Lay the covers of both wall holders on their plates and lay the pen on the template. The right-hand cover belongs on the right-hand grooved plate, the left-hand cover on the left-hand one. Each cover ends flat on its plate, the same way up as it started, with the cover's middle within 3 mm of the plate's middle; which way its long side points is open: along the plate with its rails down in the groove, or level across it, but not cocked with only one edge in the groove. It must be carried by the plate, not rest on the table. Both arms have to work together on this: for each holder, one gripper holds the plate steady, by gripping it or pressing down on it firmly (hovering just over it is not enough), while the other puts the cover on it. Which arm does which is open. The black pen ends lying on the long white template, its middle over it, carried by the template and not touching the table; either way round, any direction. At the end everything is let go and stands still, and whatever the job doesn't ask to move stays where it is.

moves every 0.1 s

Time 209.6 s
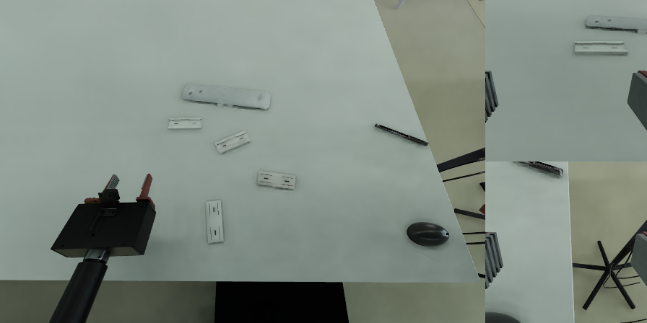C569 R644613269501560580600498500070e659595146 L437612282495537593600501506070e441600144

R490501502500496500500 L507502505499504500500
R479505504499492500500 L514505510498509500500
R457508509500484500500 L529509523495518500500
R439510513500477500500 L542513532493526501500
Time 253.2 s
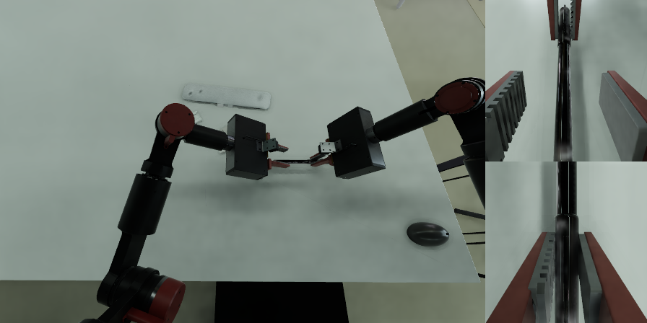C569 R550632301457590499498500600012e616583244 L531625302587550502502500400039e456594231

L508508501
L506512500
L502513500
L500511500
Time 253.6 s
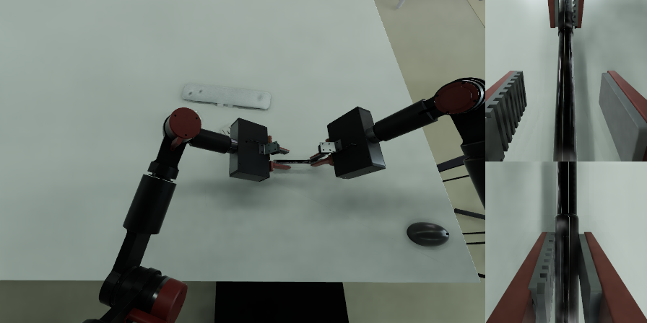C569 R550632301457590499498500600012e616583244 L532629302586550502502500400039e456594231

L500508500
L500505500500500500461
L500503500500500500461
L500501500500500500471
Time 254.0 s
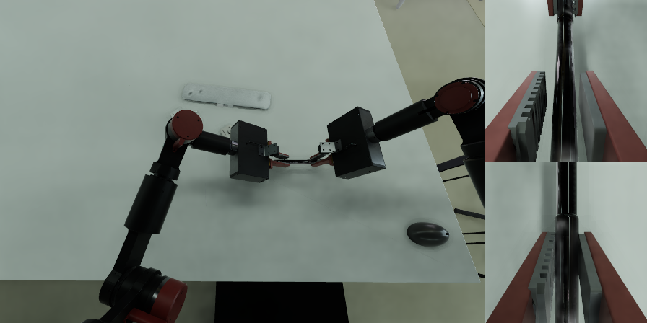C569 R550632302457590499498500600012e616583244 L532632302586551502502500400014e456594231

L500500500500500500483
L500500500500500500490
L500500500500500500490
R500500500500500500528 L500500500500500500490
R500500500500500500528
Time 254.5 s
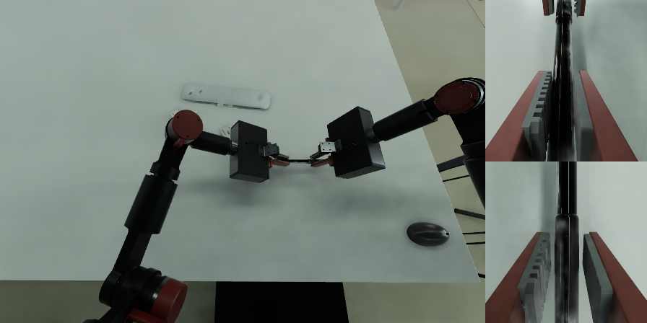C569 R550632302457590499498500600023e616583244 L532632302586551502502500400011e456594231

R500485500500500500521
R500470500500500500509
R508477501
R515490500
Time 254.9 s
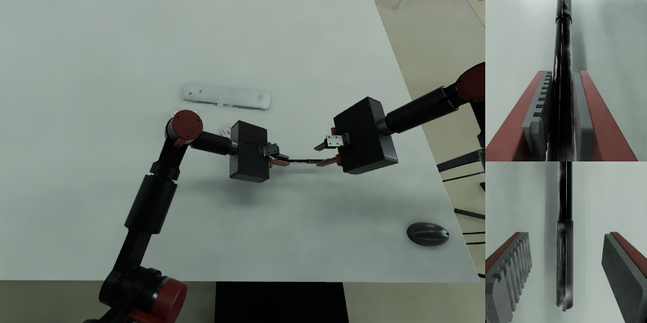C569 R552624302457590500498499600038e618581245 L532632302586551502502500400011e456594231

R531491500 L493496507500495500490
R544488500 L486493514500490500490
R536491501 L470494529501479500490
R522494501e507503498 L456497542501469500490
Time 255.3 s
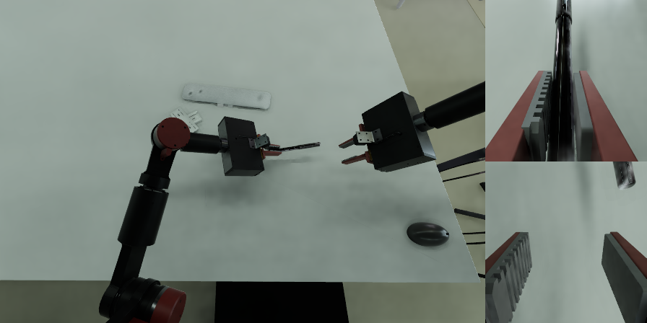C569 R567620303457590500499499600038e625583246 L523629311584550522526500403011e456597225

R510497500e499502498 L451501546500467500490
R503499500 L452501545500467500490
L453500545500467500490
L453501545500467500490
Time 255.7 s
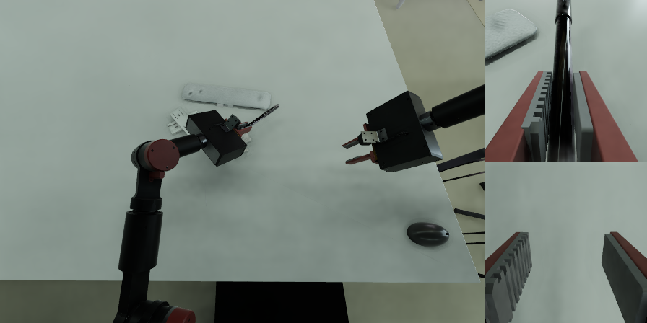C569 R568620302457590500499500600038e625584245 L502629331563550560569500428011e461601217

L452500546501467501490
L452500545501467501490
L453501545500467500490
L453500545500467500490
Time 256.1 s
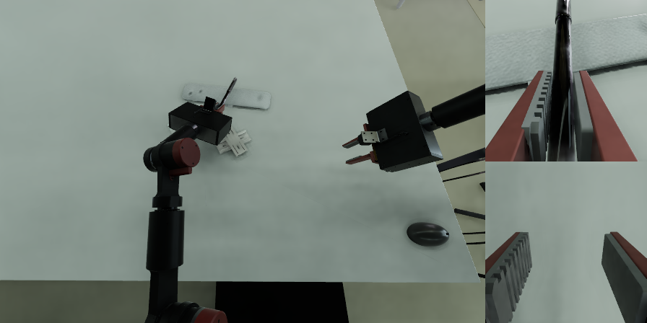C569 R568620302457590500499500600038e625584245 L480630350526551582595500470011e475597218

L467501533501477501490e522481517
L482502521501487501490e509488512
L490509510500494501490
L497512502
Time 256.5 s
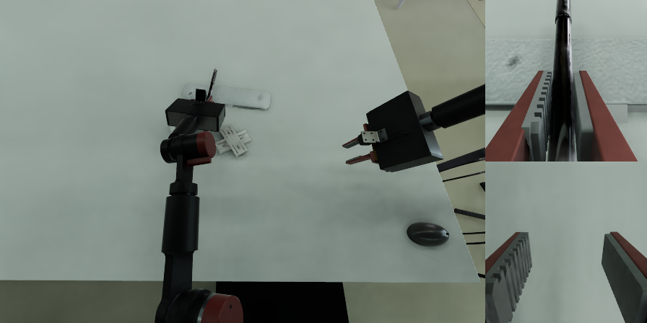C569 R568620302457590500499500600038e625584245 L472633357510550586599501488011e480592223

L500509500
Re495501498 L500506500
Re495501498 L500502500
hold
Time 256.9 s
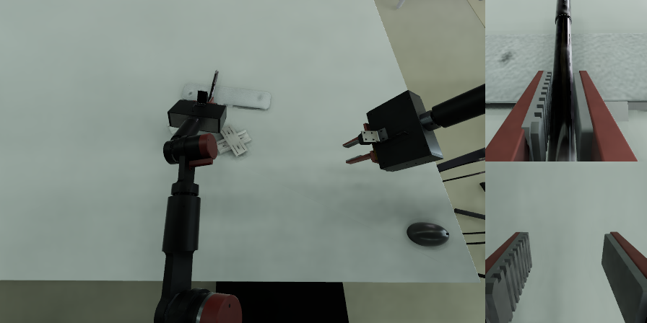C569 R568620303457590500499499600038e624584245 L472634357510550586599501488011e480592223

hold
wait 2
L499502499
L499504498
L499504498
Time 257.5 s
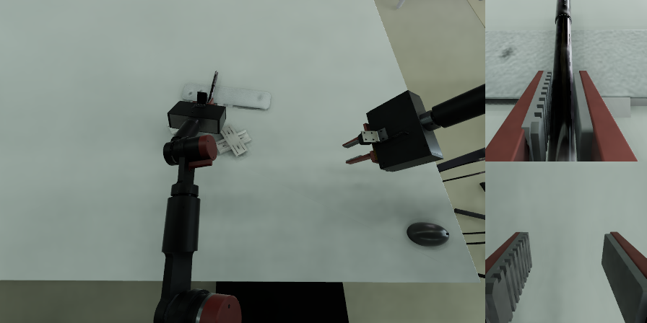C569 R568619302457590500499500600038e624584245 L472635357510550586599501488011e479592223

L500504499
L500505500
L499505500
L500505500
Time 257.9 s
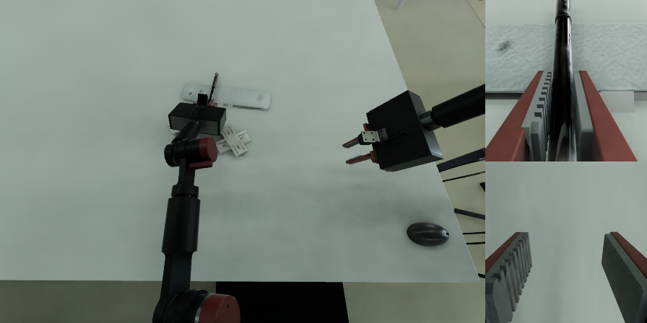C569 R568619302457590500499500600038e624584245 L472637357510550586599501488011e479592223

L500504500
L500505500e493504498
L499505500e493504498
L499506499
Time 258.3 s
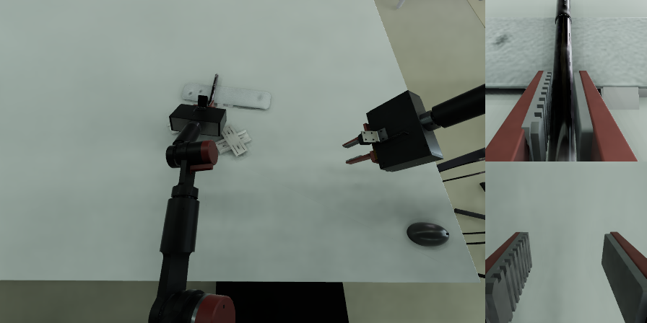C569 R568619302457590500499500600038e624584245 L472638357510549587599501488011e477593222

L500500500
L500500500
hold
hold
L500501500500500500529
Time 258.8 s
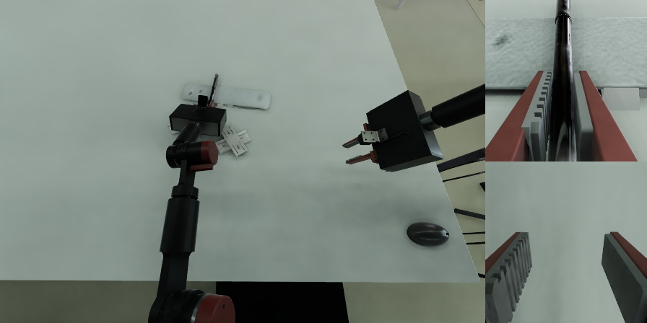C569 R568619302457590500499500600038e624584245 L472639357510549586599501488014e477593222

L500501500500500500529
L500500499500500500522
L500499500500500500510
hold
